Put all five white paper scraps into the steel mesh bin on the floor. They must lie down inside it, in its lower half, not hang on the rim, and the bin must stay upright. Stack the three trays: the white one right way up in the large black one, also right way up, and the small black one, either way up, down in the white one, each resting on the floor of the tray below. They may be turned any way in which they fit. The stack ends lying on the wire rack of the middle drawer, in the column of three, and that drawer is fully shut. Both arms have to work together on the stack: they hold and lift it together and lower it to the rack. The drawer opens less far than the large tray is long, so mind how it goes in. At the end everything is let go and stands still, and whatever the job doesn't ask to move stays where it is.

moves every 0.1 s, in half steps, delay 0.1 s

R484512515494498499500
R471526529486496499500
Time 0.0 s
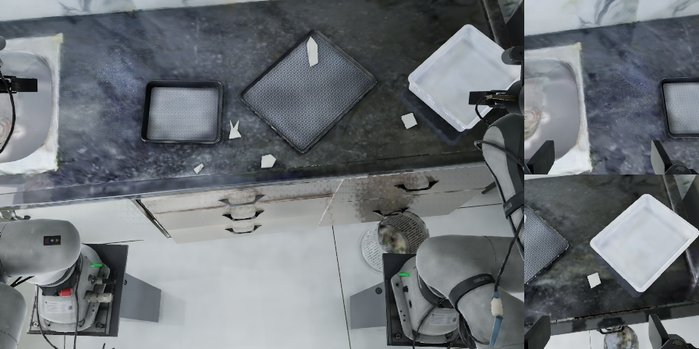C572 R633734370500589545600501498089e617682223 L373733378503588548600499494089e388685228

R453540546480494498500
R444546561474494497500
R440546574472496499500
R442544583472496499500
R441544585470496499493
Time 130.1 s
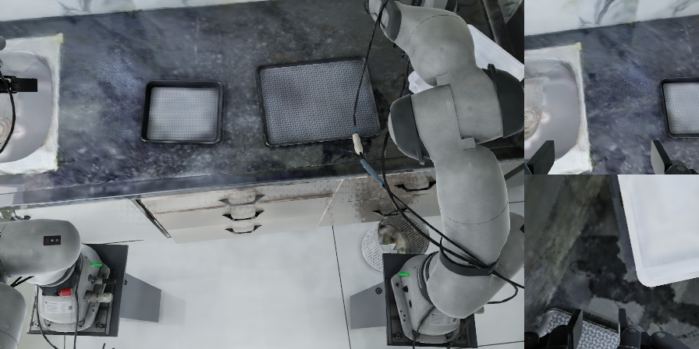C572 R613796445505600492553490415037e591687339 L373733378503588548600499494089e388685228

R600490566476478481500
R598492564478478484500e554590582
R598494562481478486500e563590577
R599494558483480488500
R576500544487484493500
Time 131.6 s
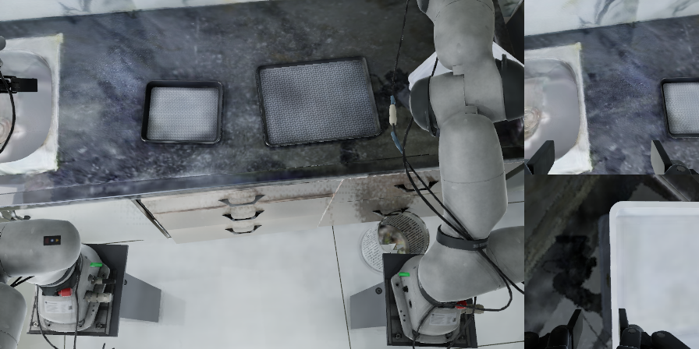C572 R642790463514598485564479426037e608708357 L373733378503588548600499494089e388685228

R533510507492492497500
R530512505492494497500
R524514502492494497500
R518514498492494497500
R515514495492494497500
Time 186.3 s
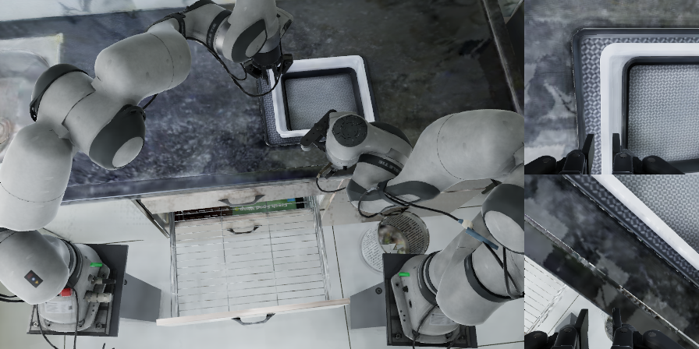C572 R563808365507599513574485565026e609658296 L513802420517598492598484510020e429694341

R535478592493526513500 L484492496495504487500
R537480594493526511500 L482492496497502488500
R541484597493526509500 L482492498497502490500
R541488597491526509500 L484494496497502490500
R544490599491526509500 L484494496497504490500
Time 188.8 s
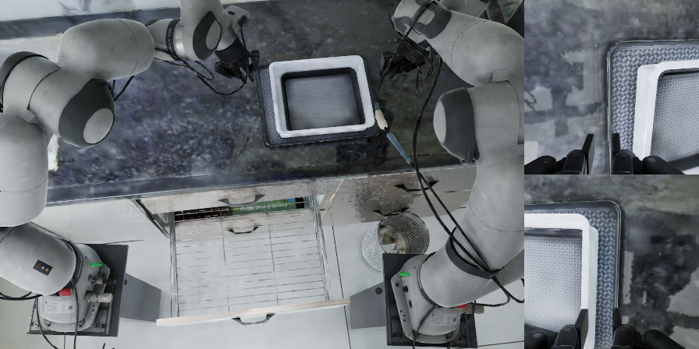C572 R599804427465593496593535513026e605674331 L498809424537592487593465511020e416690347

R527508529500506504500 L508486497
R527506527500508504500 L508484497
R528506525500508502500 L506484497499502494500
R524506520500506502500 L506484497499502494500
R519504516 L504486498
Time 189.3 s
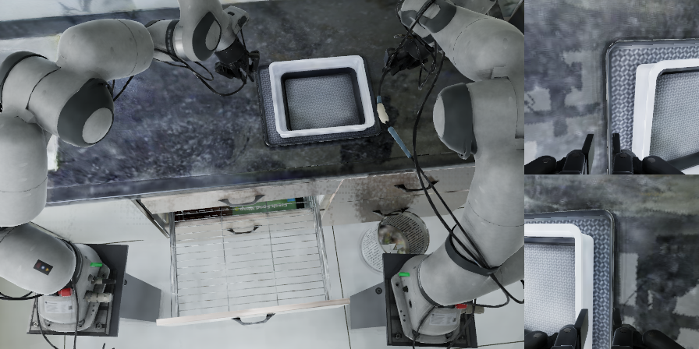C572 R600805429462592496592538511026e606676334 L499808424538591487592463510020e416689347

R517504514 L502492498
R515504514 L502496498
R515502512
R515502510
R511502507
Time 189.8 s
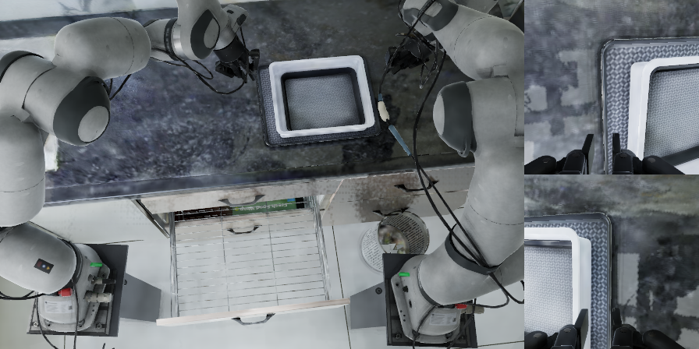C572 R602805430462592497592538511026e606677335 L499807424539591486592462510020e415689347

R506502505
hold
hold
hold
hold
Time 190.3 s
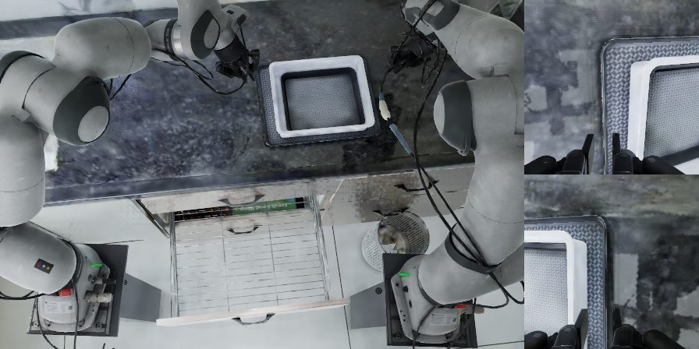C572 R602805431462592497592538511026e607677335 L499807424539591486592462510020e415689347

hold
hold
R493520489 L507520487
R486540479 L515538473
R481564468 L524558460
R480580462 L532572457
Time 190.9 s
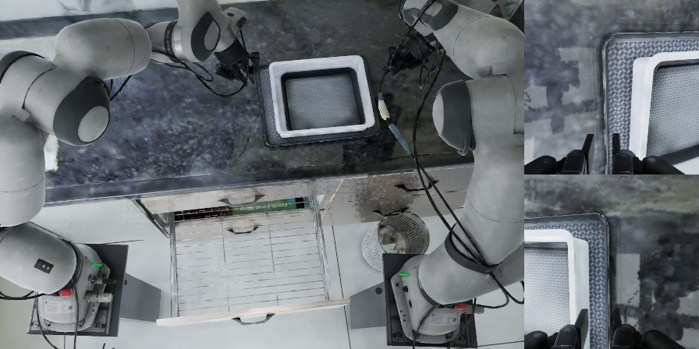C572 R600808430461592496591540509026e606678336 L499810421539591485592462510020e415689347

R489564471502496496500 L529560471
R490556477505496494500 L528556481
R492548483506496497500 L527550489
R495534489506496497500 L520536498
R495534489506496497500 L522538500
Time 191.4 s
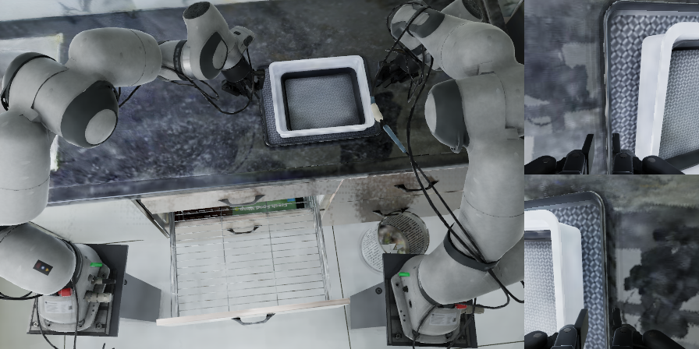C572 R597819426461592495592540508026e604681339 L503819415538591484592463510020e418692348

R497534492506496497500 L522538502
R495534493506496497500 L524538504
R497534494506496497500 L526536505
R499530494506496497500 L525534507
R500528496506496497500 L527530511
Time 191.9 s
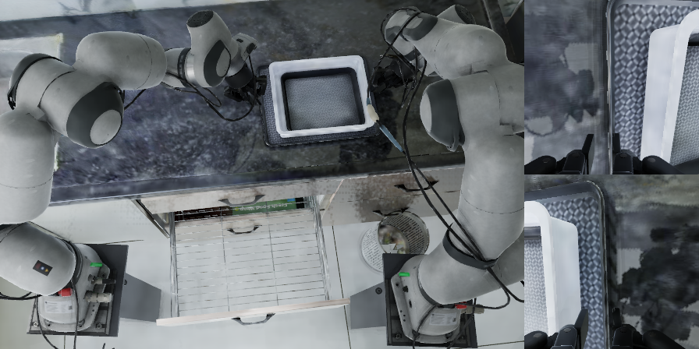C572 R594825425461592495591540508026e603683341 L504825413538591484592463510020e420695349

R500524498507496495500 L527528513
R502518498507496495500 L525522515
R502516500506496497500 L527522515
R502516500506496497500 L527522515
R504514500506496497500 L526518517
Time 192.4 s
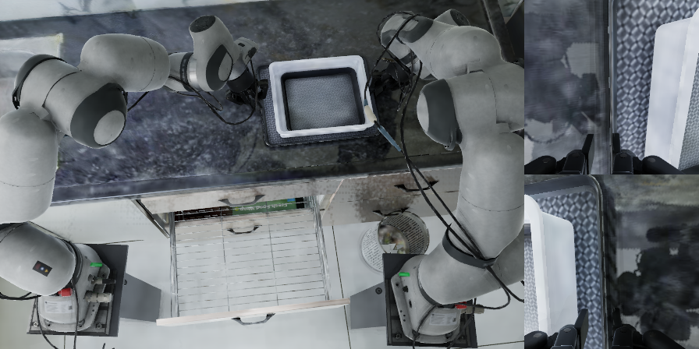C572 R593827424461592495592540507026e602685342 L505827412538591484592463510020e421696349

R506512501506494497500 L524516517
R506508503506494497500 L522512516
R506506503506496497500 L522510516
R506506503506496497500 L521510516
R506506505506496497500 L521510516
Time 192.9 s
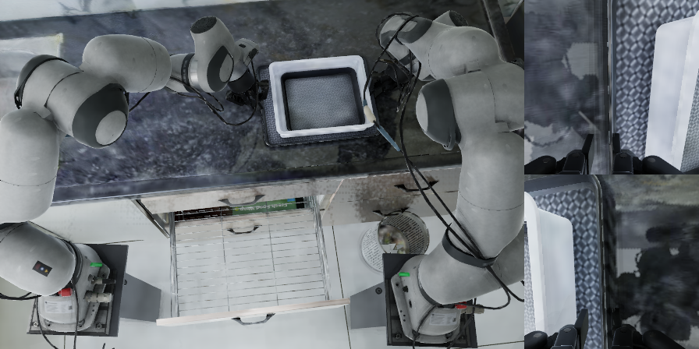C572 R593828425461592495592539509026e602685342 L506828413538591485592463510020e421698350

R506504501504496496500 L519510514
R504504498 L513508509
R502502496 L508504505
R500500496
R501500494
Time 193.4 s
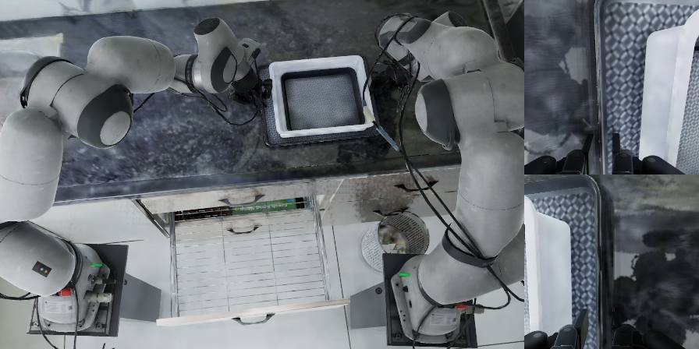C572 R594829425462593496592538511026e602685342 L508829414539591486592462510020e422699350

R502498496
R502498496 L496498498
R502496498 L496498498
R502496498 L496498498
R502496498 L496498498
R502496498 L496498498
R500496498 L496498498
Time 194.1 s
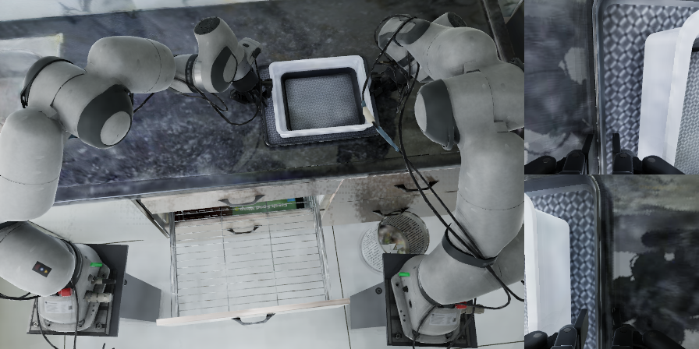C572 R594829425463593496592538511026e602685342 L508829414539591486592462510020e422699350

L496498498
R498496498 L496498498
R498496498 L496498498
L496498498
L496498498
L496498498
L496498498
L496498498
hold
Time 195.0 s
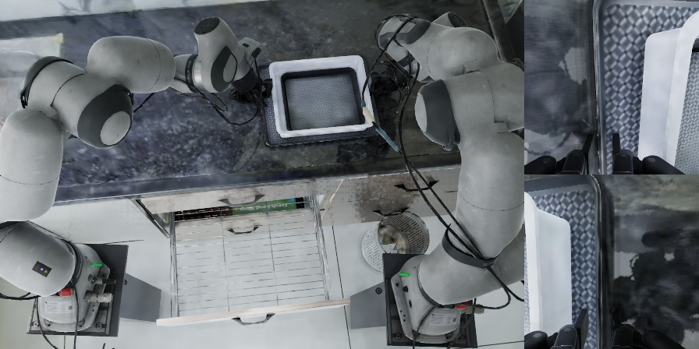C572 R594828424463593496592538511026e602685342 L508829414539591486592462510020e422699350

hold
R500502500500500500474 L498498498500498502479
R500500500500500500474 L498498498500498502479
R500500500500500500477 L498498498500498502482
R500500500500500500487 L500498498500498502492
hold
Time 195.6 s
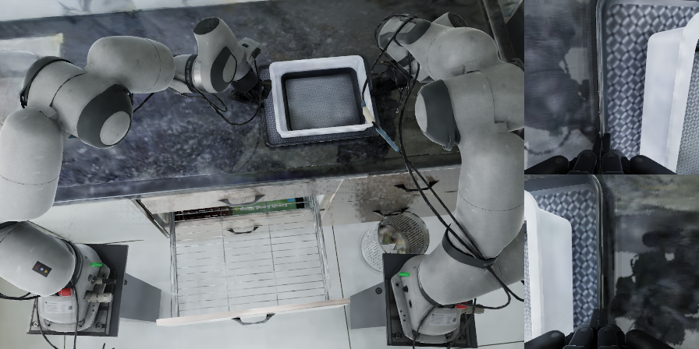C572 R594828424462593496592538511003e602685342 L508829414539591486592462510004e422699350

hold
hold
hold
R500490498 L498486498500500504496
R498478496500500496497 L497476494499500506496
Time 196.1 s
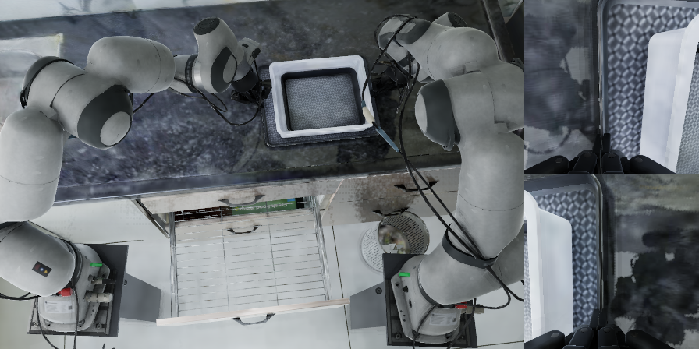C572 R594828424462593496592538511003e602684341 L508829414539591486592463511004e422698350

R490464481 L488462481499502510496
R481450468501500494497 L479448468499502512496
R469442447501502494497 L465444448499504514496
R459440432501502494497 L454444433499504514496
R452446417 L448452420499504512496
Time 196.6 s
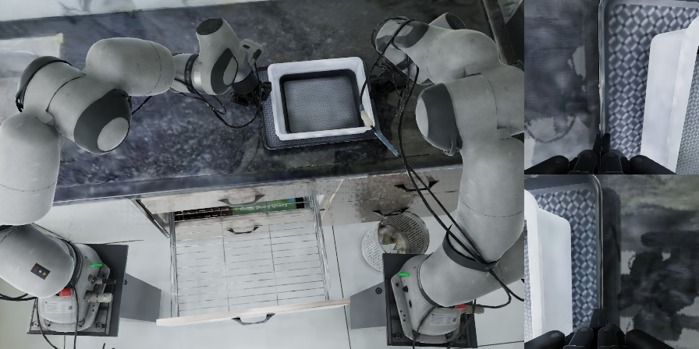C572 R590824417465594496593535512003e600679335 L504823407533593486594469512003e422691344

R449452410 L444458414499504512496
R447458408 L444466412501504510496
R449462410502502496497 L446472414501502508496
R451466411 L448476416503502506496
R452470413 L450478417
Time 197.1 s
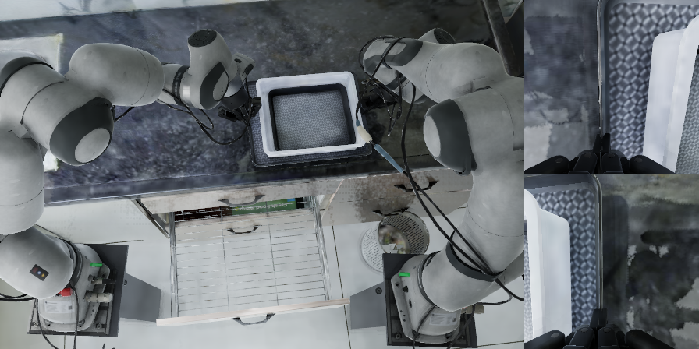C572 R581820401467594495594533512003e599671324 L495820390527595484596475512003e418680335

R454472413 L452480417
R456474413 L454480417
R456474413 L454480417504502500496
R456474415504504502497 L454480419
R456474415504506502497 L454482421
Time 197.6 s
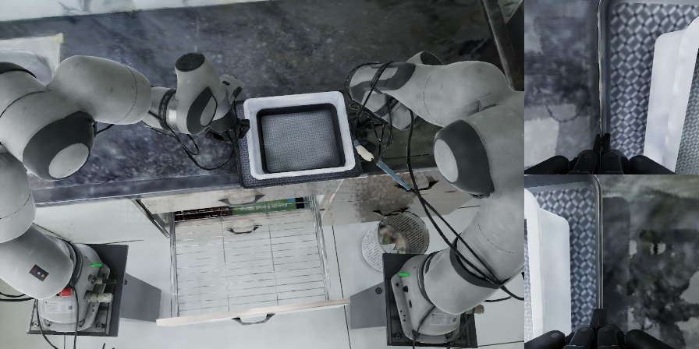C572 R573819385468595495594533512003e600666316 L487819375525595483596477513003e415673327

R458476417504504502497 L456484421
R458476415504504502497 L458486419504504498496
R460476418504504502497 L458486421
R462476418504506502497 L460486422504504500496
R462476418504504500497 L460486422
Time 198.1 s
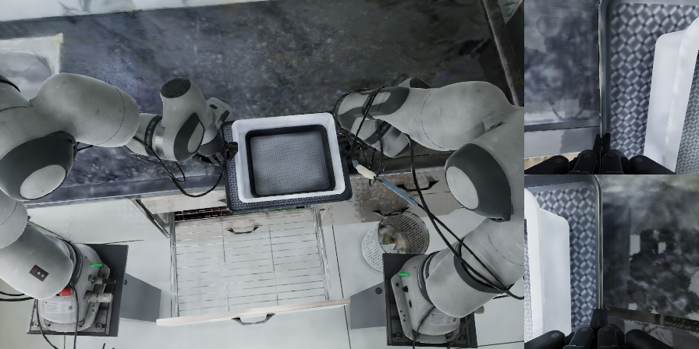C572 R566819368467594495594533512003e601662307 L480818358524596483597478513004e410666318

R464476416504504500497 L462486420504504498496
R466476416506504501497 L464486420504504498496
R468478416506504501497 L466486418506504499496
R472478417506504501497 L470486419506504499496
R474478415506504501497 L472488417506504499496
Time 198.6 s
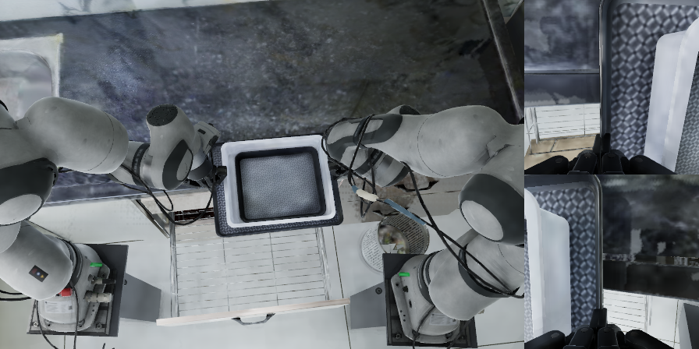C572 R559818351468595495594533511003e602660299 L473818341523596483597479513004e407662309

R476480415506504501497 L474488417504504498496
R478482415504504500497 L476488417504504498496
R480484416504504500497 L476490415504504500496
R482484416506504501497 L480492416506504501496
R484486414506504501497 L482492414506506501496
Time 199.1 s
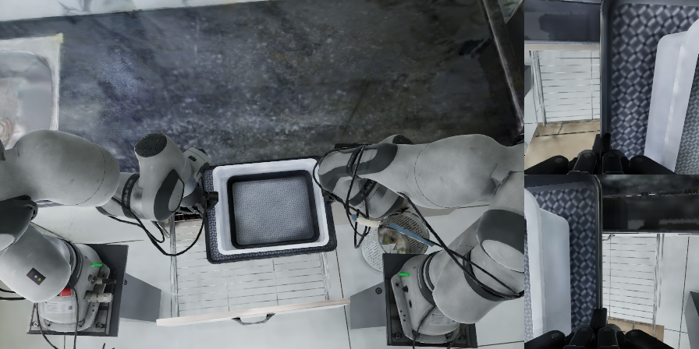C572 R553818331468595495594532510003e603658290 L467817322522596483597480513004e404659297

R491490413506502499497 L487496412504504500496
R494494415506502499497 L491498411
R499502426506500499497 L498506417
R504510436506500499497 L503514426
R507520454506500497497 L506524444504504500496
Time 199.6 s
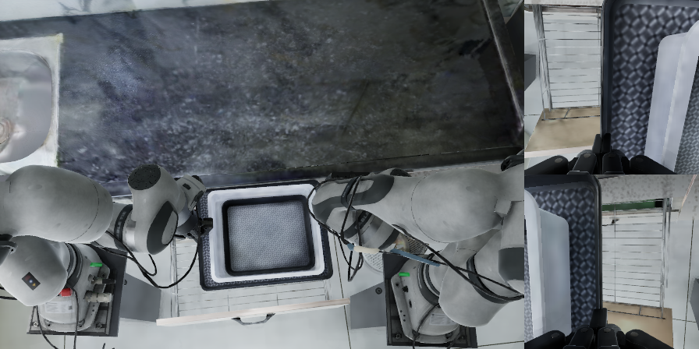C572 R551818314467594496594533509003e602658285 L465818306521596484597481513004e404659292

R509532469504500496497 L506536458
R506544482505498494497 L503546470
R503554492503498492497 L500556476
R502560498501498490497 L500560480
R502562502501498490497 L500562484497504506496
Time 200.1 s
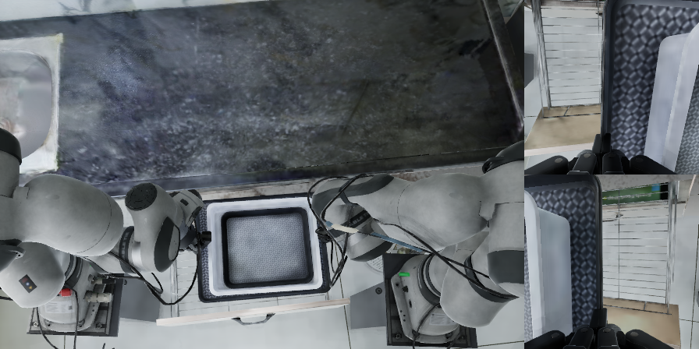C572 R550823309466594498594534509003e596660288 L464824302522597486597480512004e411661295

R502562504501498490497 L499560486497504506496
R499562506501498490497 L497560488497504506496
R497564506501498492497 L495564487
R496568504501498492497 L493568487
R494580503501498492497e406556551 L491582489500504504496
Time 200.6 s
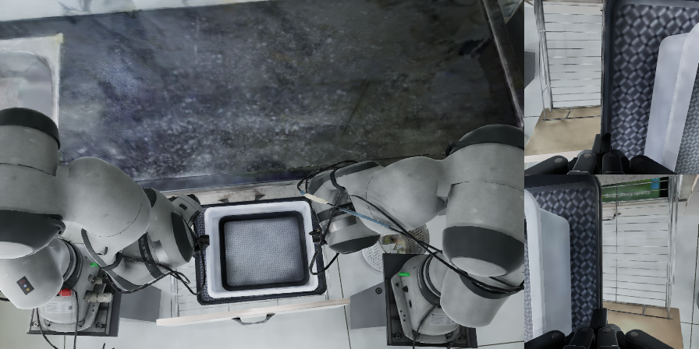C572 R548832309467594498594533510003e583665295 L462832301521597485597480512004e422667301

R492592503501498490497e395568548 L487594491498504504496
R489606507501498490497 L486608495498504504496
R489616509501498490497 L486616501500506504496
R493622511501498490497 L488622503500506504496
R495624514501498490497e380604510 L491626505502506504496
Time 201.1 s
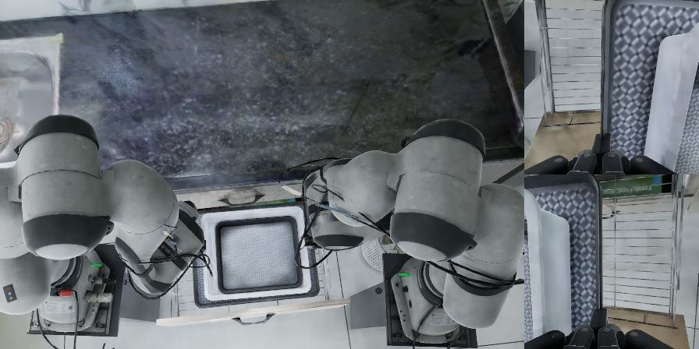C572 R544847309468595498594532510003e568676300 L458847300521596484597481513004e436677302

R498626516501498492497e386610499 L495628508502506504496
R501626514501500492497 L497628510504506504496
R501624512501500492497 L497628510504508504496
R501622512501500492497 L495628510504508504496
R499622512501502492497e417620482 L495628510502508502496
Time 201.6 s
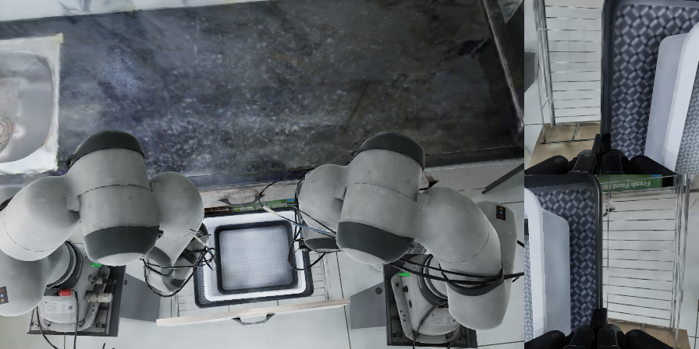C572 R543864311469595497595531511003e553691301 L457863301521596484597482514004e449691302

R499622512501502494497e422620474 L493628509502506502496
R497622510501502494497 L493630509502506502496
R497622508501502494497 L491630507504506502496
R497622508 L491632505504506502496
R497622508e453626471 L491632505504506502496
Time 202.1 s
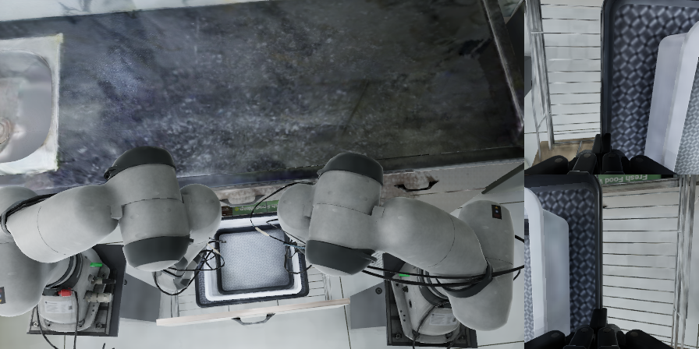C572 R541882312471596498595529511003e543709298 L456881302520597483597482513004e459708302

R499624506e459628468 L493632505504506502496
R500624504 L491634505502506500496
R500622502 L492634503502506500496
R500622502 L492634501502506500496e520636482
R500622504e485626470 L494632501502506500496e514634481
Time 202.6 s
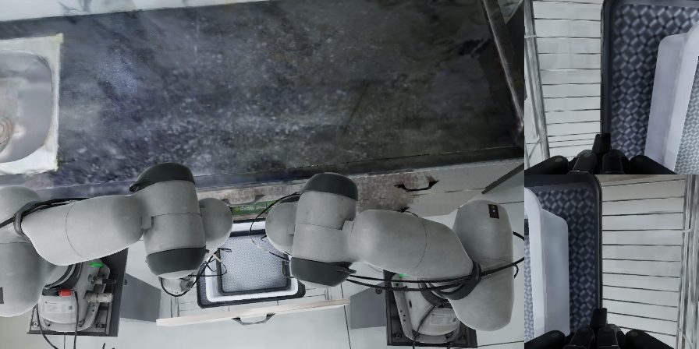C572 R540902313472596498595528510003e537729295 L455901303520597484598482513004e464728300

R500614504e491618469 L494626501502506500496
R502594502 L494604497
R502582500 L494594495
R502570500 L494582495
R502562500 L494574495
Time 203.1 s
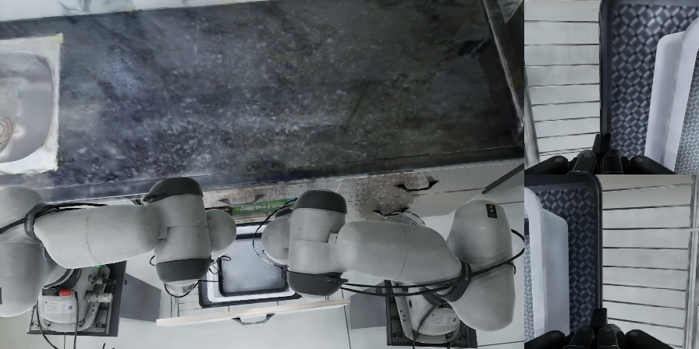C572 R540915313472596498595528510003e536742293 L454914304520597484598482511004e465741299

R500554500 L495566493
R500548500 L493558493
R500542498e504544480 L493554493
R502538498e504540478 L493550493
R502532498 L495544491
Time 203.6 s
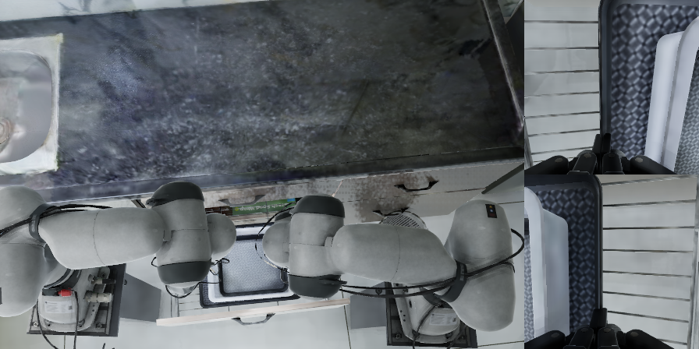C572 R540921313472596498595528510003e536749292 L454920304520597484598482511004e465747299

R502532496 L495544491
R502532496 L495544491
R502528498 L493540491
R502522498 L493534491
R500518498 L493530491
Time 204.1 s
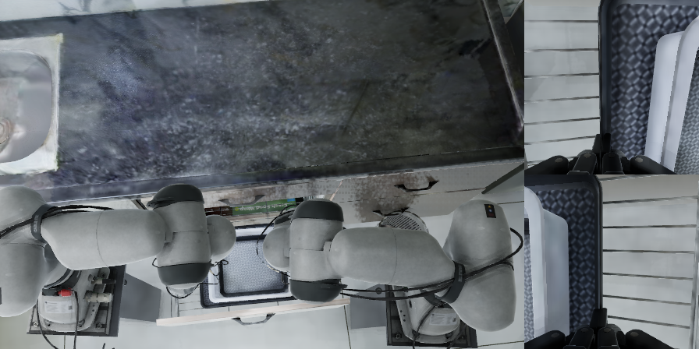C572 R540924313472596498595528510003e537752291 L454923304520597484598482511004e464750299

R500514498 L493526491
R500514498 L493526491
R500512498 L493524491
R500512498 L493524491
R500508498 L493518493
